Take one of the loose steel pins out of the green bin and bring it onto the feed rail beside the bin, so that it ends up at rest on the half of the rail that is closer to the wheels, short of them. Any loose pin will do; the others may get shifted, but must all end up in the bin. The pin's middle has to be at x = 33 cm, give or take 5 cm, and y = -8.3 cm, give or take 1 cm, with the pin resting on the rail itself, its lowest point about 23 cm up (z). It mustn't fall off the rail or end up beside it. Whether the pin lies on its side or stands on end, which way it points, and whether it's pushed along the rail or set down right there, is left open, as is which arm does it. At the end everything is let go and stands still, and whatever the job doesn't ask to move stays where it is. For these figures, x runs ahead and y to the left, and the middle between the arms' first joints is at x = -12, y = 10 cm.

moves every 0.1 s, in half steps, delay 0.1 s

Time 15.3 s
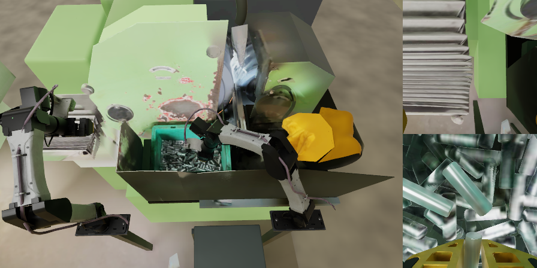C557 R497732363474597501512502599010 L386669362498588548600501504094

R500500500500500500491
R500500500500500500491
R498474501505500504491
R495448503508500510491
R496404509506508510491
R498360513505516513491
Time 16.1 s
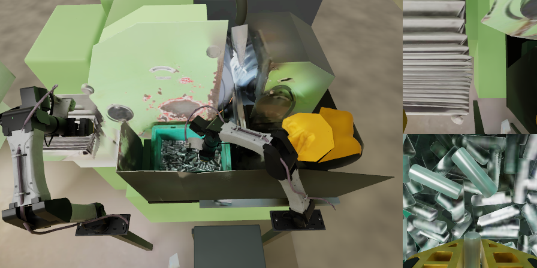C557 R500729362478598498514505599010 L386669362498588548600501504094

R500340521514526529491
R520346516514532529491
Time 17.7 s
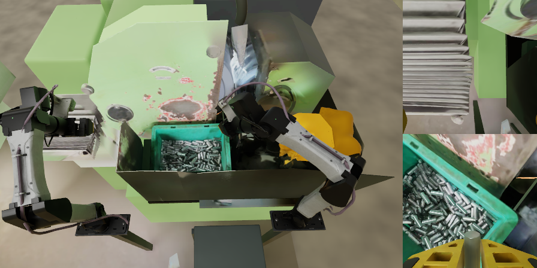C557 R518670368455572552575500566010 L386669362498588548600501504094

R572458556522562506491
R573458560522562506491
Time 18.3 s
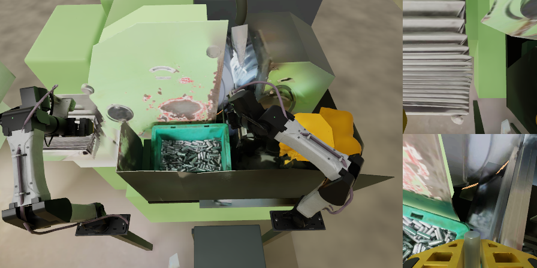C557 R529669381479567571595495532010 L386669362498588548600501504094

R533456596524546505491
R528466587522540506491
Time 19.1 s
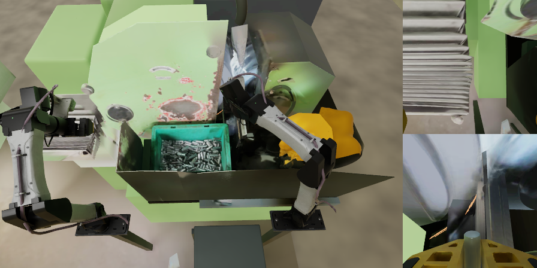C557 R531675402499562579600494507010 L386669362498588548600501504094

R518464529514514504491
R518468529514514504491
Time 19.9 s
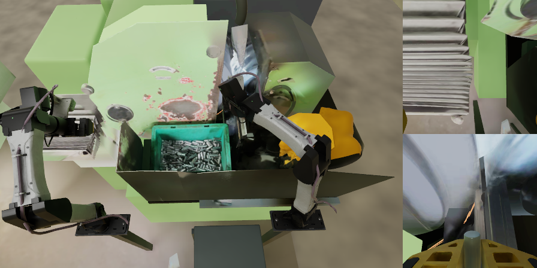C557 R531677407501561579600494503010 L386669362498588548600501504094

R518462513513510502491
R518462513510510501491
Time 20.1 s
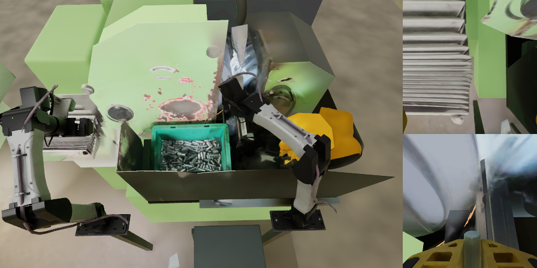C557 R531677407501560580600495502010 L386669362498588548600501504094

R518464511510510501491
R520462512510510501491
R519462510510510501491
R519462510510510501491
R519462510510510501491
R519462510510510501491
R518462511510510501491
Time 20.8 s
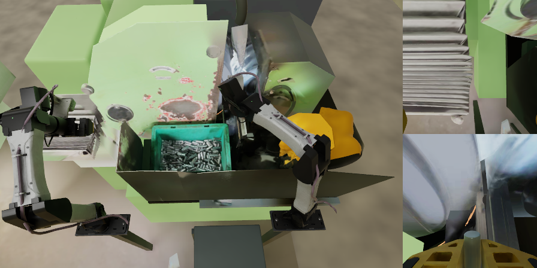C557 R531677408501560580600495502010 L386669362498588548600501504094

R518468511510508501491
R513480507506506499491
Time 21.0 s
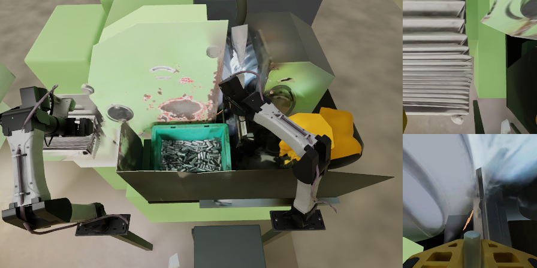C557 R531675408502559581600495501010 L386669362498588548600501504094

R509486504
R506486503
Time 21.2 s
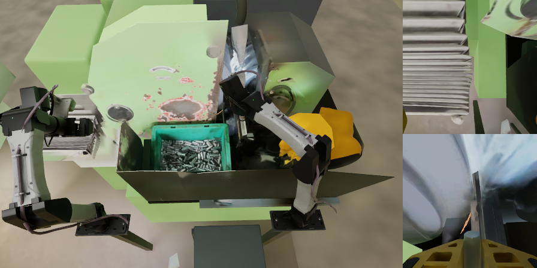C557 R532674409503558581600495499010 L386669362498588548600501504094

R506488503
R506488503
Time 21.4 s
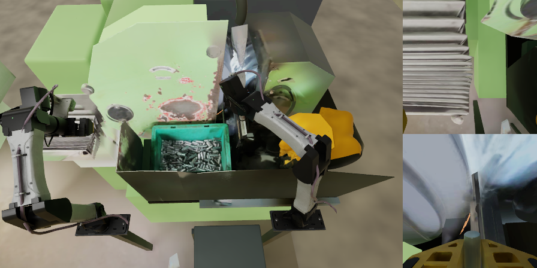C557 R532674409504558582600495499010 L386669362498588548600501504094

R505488502
R505488502
R506490503
R505488502
R505490502
R505490502
R505490502
R505490502
R509494500501502497491
R511498496498502497491
R513502495497502495491
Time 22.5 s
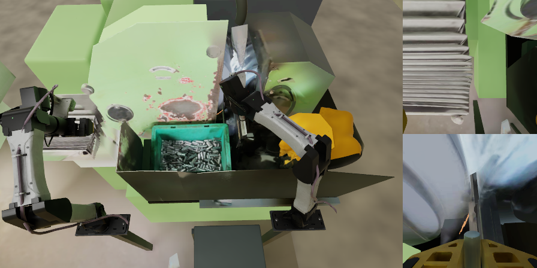C557 R533674408505558581600494498010 L386669362498588548600501504094

R513502495495502496491
R514504492494502494491
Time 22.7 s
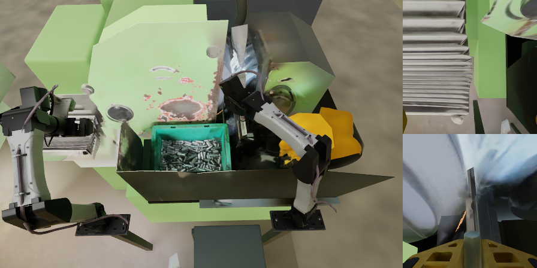C557 R533675408506559580600493498010 L386669362498588548600501504094

R512502493495502496491
R510502494495500496491
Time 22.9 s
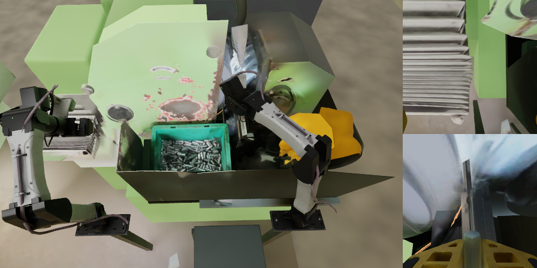C557 R535676407507561579600490498010 L386669362498588548600501504094

R510502494495500496491
R510502494495500496491
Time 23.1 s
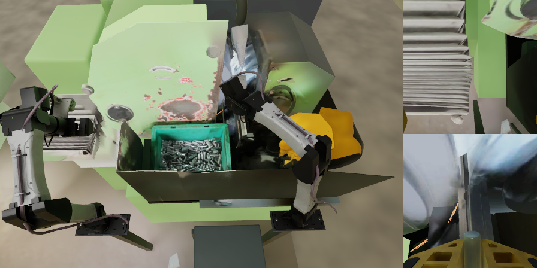C557 R535677406508562578599489498010 L386669362498588548600501504094

R510502492495500496491
R510502492495500496491
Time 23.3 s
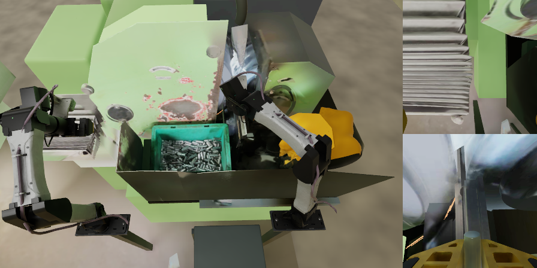C557 R536678406509563577599487499010 L386669362498588548600501504094

R510502492495500496491
R510504492495500496491
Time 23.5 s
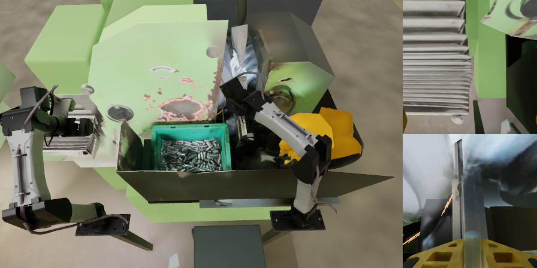C557 R537678405510565576599486499010 L386669362498588548600501504094

R510506490494500494491
R512510489493500492491
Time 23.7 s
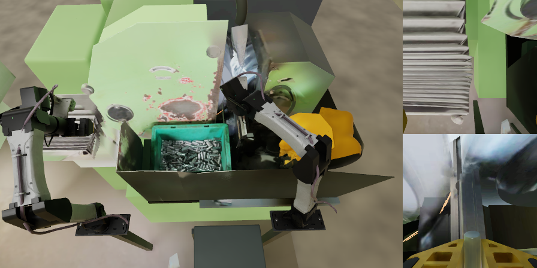C557 R537678405511565575599485499010 L386669362498588548600501504094

R513512486492500493491
R516516484490500490491
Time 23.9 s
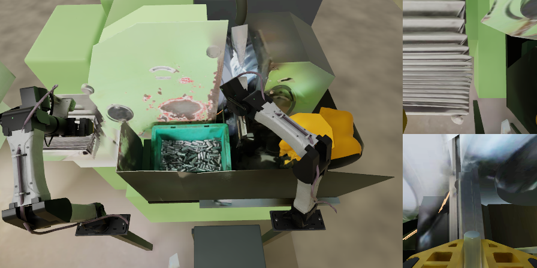C557 R537678404511565575599485499010 L386669362498588548600501504094

R518516483490500490491
R500500500500500500491
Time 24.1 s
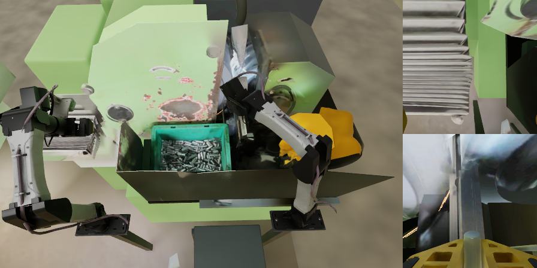C557 R537678404511566574599485499010 L386669362498588548600501504094

R500500500
R503502498
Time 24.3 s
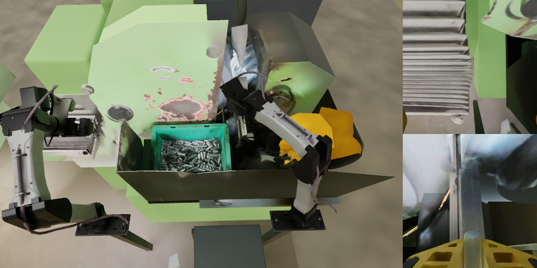C557 R537679404511566574599485500010 L386669362498588548600501504094

R503502498
R503502498499500498514
R503502498499500498508
R503502498499500498505
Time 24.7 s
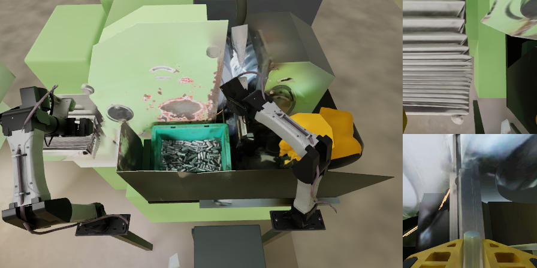C557 R537679404511566574599485500016 L386669362498588548600501504094

R503502498
R503502498
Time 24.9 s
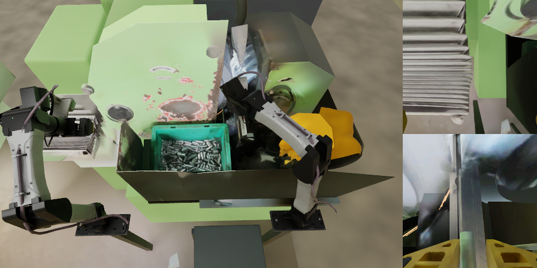C557 R537679404511566574599485500018 L386669362498588548600501504094

R503502496
hold
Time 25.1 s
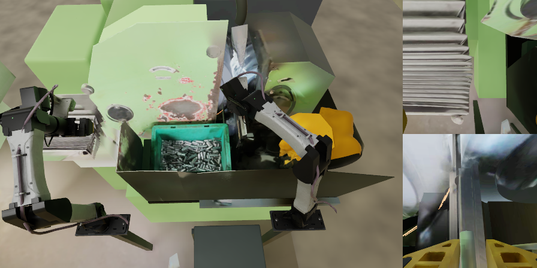C557 R537679404511567574599485500018 L386669362498588548600501504094

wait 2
R498480501506500506500
R497458504513500511500
R499440473512498509500
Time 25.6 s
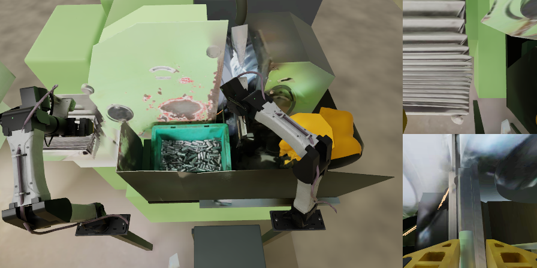C557 R537678404511566574599485499018 L386669362498588548600501504094

R502426442511496503500
R507406407509494500500
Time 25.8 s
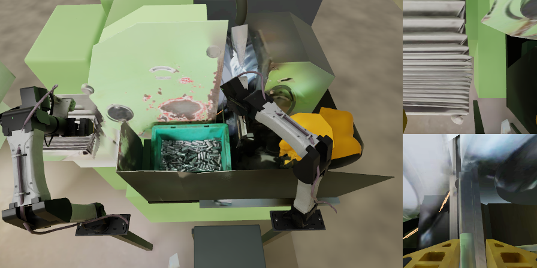C557 R538677403511566574599484499018 L386669362498588548600501504094

R499394388512492500500
R494414423513496507500
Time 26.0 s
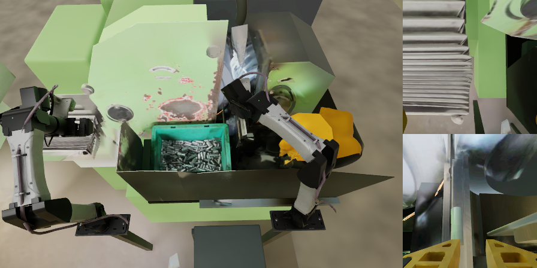C557 R539672395512566574598480502018 L386669362498588548600501504094

R494438464513500511500
R499466489509502509500
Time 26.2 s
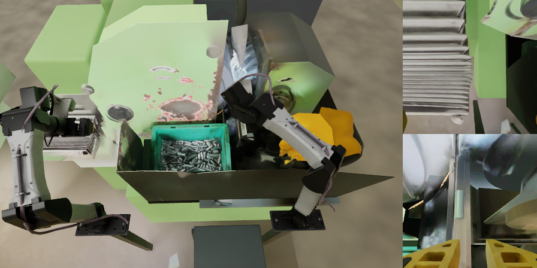C557 R539666389510565576598481503018 L386669362498588548600501504094

R498480492505500504500
R495480491505500504500
